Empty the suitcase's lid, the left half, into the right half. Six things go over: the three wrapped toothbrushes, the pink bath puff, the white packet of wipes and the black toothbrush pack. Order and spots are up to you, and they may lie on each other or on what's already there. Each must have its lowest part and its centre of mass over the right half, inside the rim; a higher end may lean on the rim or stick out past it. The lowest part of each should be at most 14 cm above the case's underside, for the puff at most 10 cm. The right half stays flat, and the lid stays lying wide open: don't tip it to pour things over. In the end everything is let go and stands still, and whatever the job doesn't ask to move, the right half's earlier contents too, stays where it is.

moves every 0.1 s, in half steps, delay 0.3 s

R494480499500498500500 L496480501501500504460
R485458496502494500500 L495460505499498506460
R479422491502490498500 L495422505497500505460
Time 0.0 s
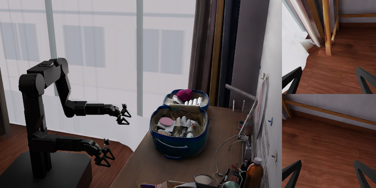C520 R459748636581554478484485403099e342723649 L481744777586552498488515402099e365722798

R468402476499490496500 L493404505497500506469
R464384473499488494500 L496378515499498504485
R461374477501486496500 L498362518499498504495
R459368477499484494500 L496356517499498504500
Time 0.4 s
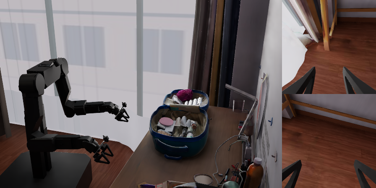C520 R456741637581557484489488401099e340722646 L478740775580560497486512402045e366722798

R461366477497486492500 L496358515499498504500
R459370479499486494500 L494360513499498506500
R461370483499484494500 L492362515499498506500
R463366479497486492500 L492362515497498505500
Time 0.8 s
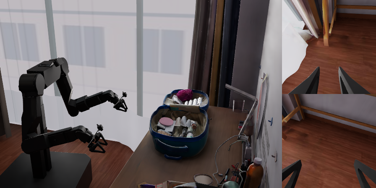C520 R449720634582557495499492400099e336718636 L475719776572569496486509401034e373720800

R467360478497486492500 L490366515497496506500
R467360480497486492500 L478376531518502514500e632168767
R467364480497486492500 L471372524515502520500e610166679
R465366481499486490500e498412401 L466368529511498521500e572196609
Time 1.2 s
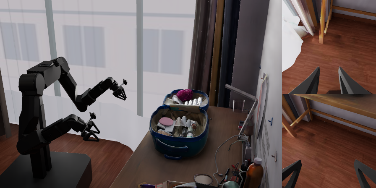C520 R441699632581558506510497401099e334711625 L474696775566574490487498401034e389707811

R465368481497488492500e488396397 L473366536510496517500e533244562
R459376477492486497500 L480382527508498511500
R464370487497484492500 L486402512503498508500
R468382486499488494500e489404437 L487432508501498508500
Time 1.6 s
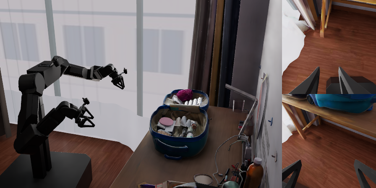C520 R434675629581556518521501402099e337700611 L469674777554584491485499401034e408657842

R470394486499490496500e475390435 L494438513503498504500
R475428479490496497500 L498464514
R490456487495500495500 L502488516
R496482501e475458483 L502502516500494502500e487470506
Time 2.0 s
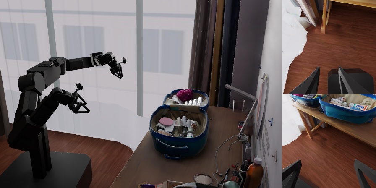C520 R427653628578555529532503405099e336683597 L466656777548587492483500401034e409630844

R494480501502496498500e465442479 L502502514500494502500e485464506
R489490491495498505500 L505490520502494498500
R493488493 L504494512
R497486492e474454487 L503500510
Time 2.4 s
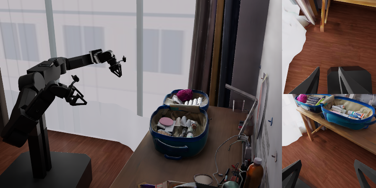C520 R425643627580552530534501406099e332671591 L465654777546589492483500401034e408624845

R499492494e474460489 L503502506e492474501
R496504488495502505500 L501500504e492474501
R499500494 L501494506
R499502494
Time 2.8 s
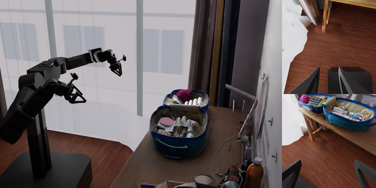C520 R424641627579552531536501407099e328664589 L465653779547588492485500401034e407622845

R501502496
R501502496
R500504498
R500504498
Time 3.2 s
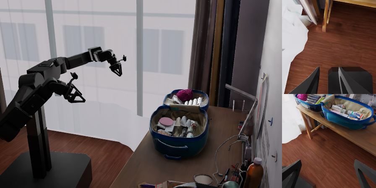C520 R424640626579554529535499406099e326660588 L465653779546588494485501401034e406619845

hold
hold
hold
hold
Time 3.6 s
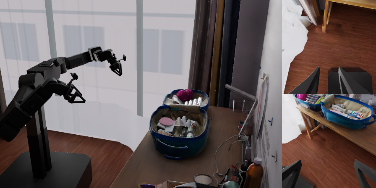C520 R424640626579554529535499406099e326660588 L465653779547588493485500401034e406619845

hold
B505499500
B509497499
B514496498
B518494497
B520493497
B520493498
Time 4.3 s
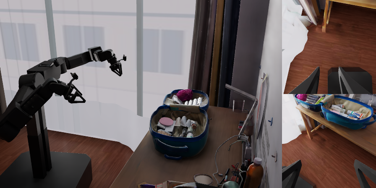C520 R425640626579554529535499406099e327660588 L466653779547588493485500401034e406619845

B520493497
B520493497
B520493497
B520493497
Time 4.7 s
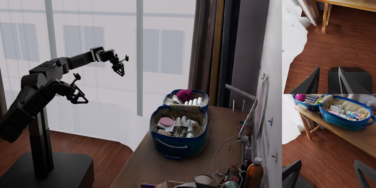C520 R429640623579554529535499406099e330660586 L470653777547588493485500401034e411619843

B520493497
B520493497
B520493497
B520493497
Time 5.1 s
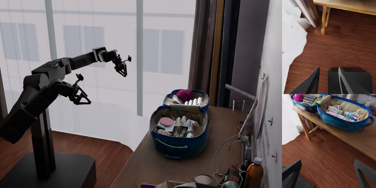C520 R433640621579554529534499406099e334660584 L475653774547588493485500401034e416619840

B520493497
B520493497
B520493497
B520493497
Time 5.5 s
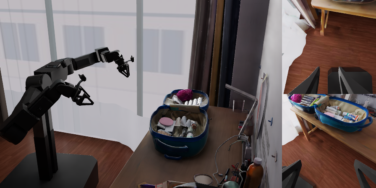C520 R437640618580554528534499406099e338660581 L480653771547588493484500401034e421619838

B520493497
B520493497
B520493497
B520493497
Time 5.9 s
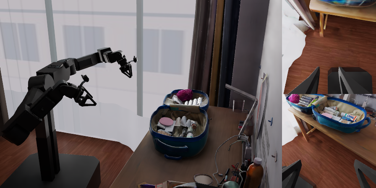C520 R440640615580554528533499406099e342660579 L485653768547588492483500401034e427619835

B520493497
B520492497
B520492497
B520492497
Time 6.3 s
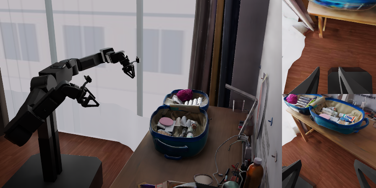C520 R444640612580554527533499405099e345660577 L490653765547588492483500401034e432619832

B520493497
B520493497
B520493497
B520493497
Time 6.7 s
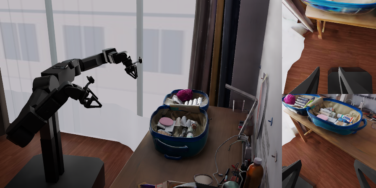C520 R448640609580554527532499405099e349660575 L495653761547588492482500402034e437619829

B520493497
B520493497
B520493497
B520493497
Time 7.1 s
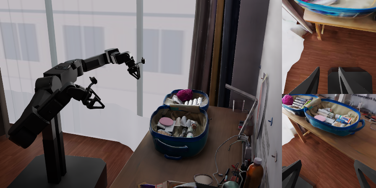C520 R452640607580554526532499405099e352660573 L499653759547588492482500402034e442619827

B520493497
B520493497
B520493497
B520493497
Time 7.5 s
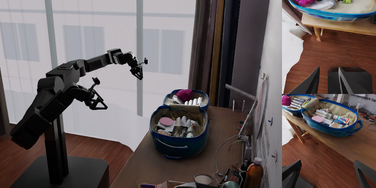C520 R456640603580554526531499405099e356660570 L504653755547588491481500402034e447619823

B520493497
B520493497
B520493497
B520493497
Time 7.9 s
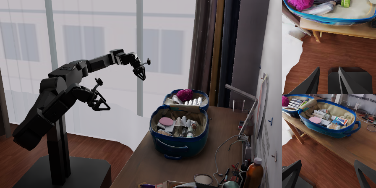C520 R460640601581554525530499405099e360660568 L509653752547588491480500402034e452619821

B520493497
B520493497
B520493497
B520493497
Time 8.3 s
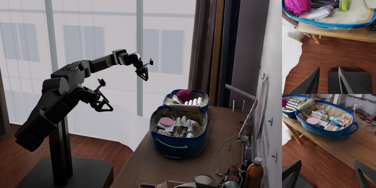C520 R464640598581554525530499405099e364660565 L514653749546588491480500402034e458619818

B520493497
B521493497
B521493497
B521493497
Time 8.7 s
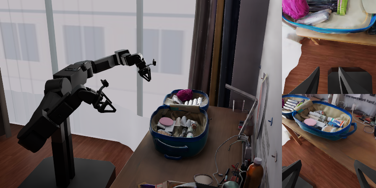C520 R467640595581554524529499404099e367660563 L518653745546588490479500402034e463619815

B520493497
B520493497
B520493497
B520493497
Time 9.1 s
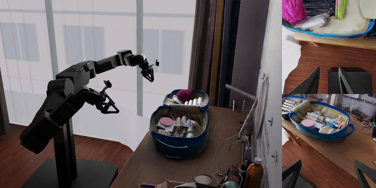C520 R471640592581554524529499404099e371660560 L523653742546588490479500402034e468619812

B520493497
B520493497
B520493497
B520492497
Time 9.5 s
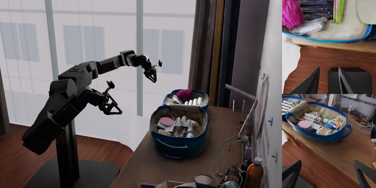C520 R475640589581554523528499404099e374660558 L527653739546588490478500402034e472619809

B520492497
B520492497
B520493497
B520493497
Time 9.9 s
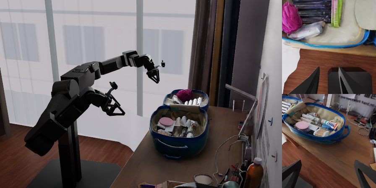C520 R479640585581554523527499404099e378660555 L532653735546588490478500403034e478619806

B520493497
B520493497
B520493497
B520493497
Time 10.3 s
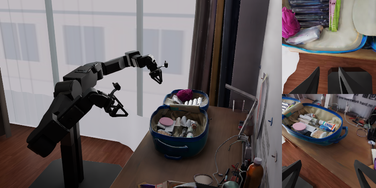C520 R483640582581554522527499404099e382660553 L537653732546588489477500403034e483619802

B520493497
B520493497
B520493497
B520493497
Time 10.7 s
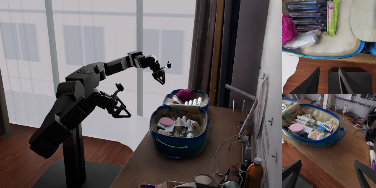C520 R486640579582554522526499404099e385660550 L541653728546588489476500403034e488619799

B521493497
B521493497
B521493497
B520493497
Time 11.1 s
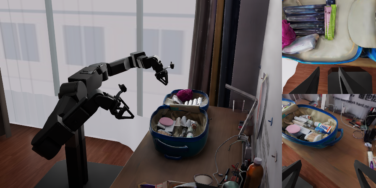C520 R490640576582554521526499403099e389660548 L546653725546588489476500403034e493619796

B520493497
B520493497
B520493497
B520493497
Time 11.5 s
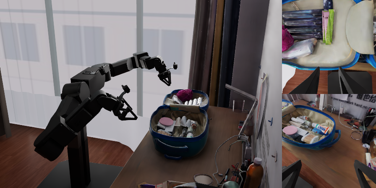C520 R494640573582554521525499403099e392660545 L551653721546588488475500403034e498619793

B520493497
B520493497
B520493497
B520493497
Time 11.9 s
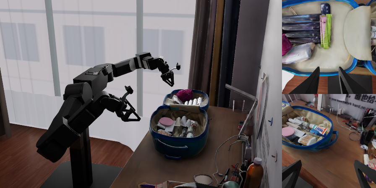C520 R497640570582554520525499403099e396660543 L555653718546588488475500403034e503619790

B515494498
B511496499
B506497499
hold
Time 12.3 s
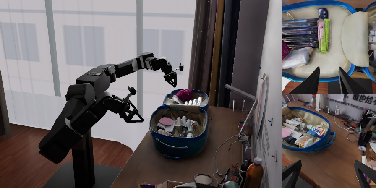C520 R501640567582554520524499403099e399660540 L560653714546588488474500403034e508619787

hold
hold
hold
L511518503499498504500
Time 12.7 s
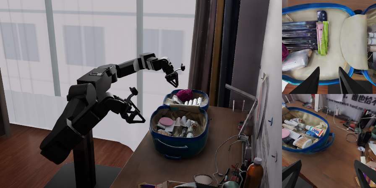C520 R502640565582554520524499403099e400660539 L561653713546588488474500403034e510619785

L522534507500498508500
L538554513500496515500
L546566517498494517500e510508491
L536550513499492513500e508498492
L537548515503494512500
L543546507499496513500
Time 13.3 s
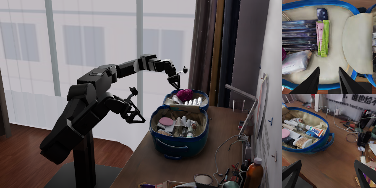C520 R502640565582554520524499403099e400660539 L565659714541590487474498403034e510621785

L544554509500494515500
L535558507499494513500
L526548504498496509500
L521542501500498508500e514506484
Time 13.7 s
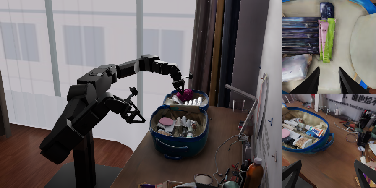C520 R502640565582554520524499403099e400660539 L572668717534593488477496403034e512622783

L516536500500498506500e512500484
L514530498
L512516497
L509518494
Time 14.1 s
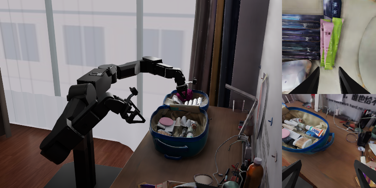C520 R502640565582554520524499403099e400660539 L576676717529595487479493402034e514624782

L507520494
L505526495
L505528495
L503522495
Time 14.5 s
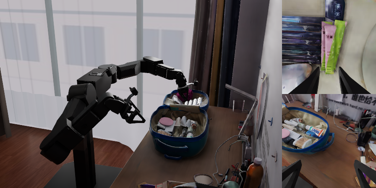C520 R502640565582554520524499403099e400660539 L579679718529595488480494402034e516624780

L501518496
L501512496
L501512496
L498512494
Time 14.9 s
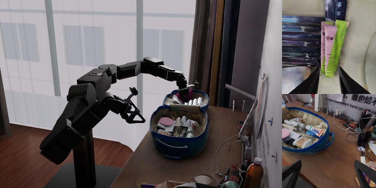C520 R502640565582554520524499403099e400660539 L580681717529595488480494402034e516626780

L498512494
L499508496
L500504500
hold
hold
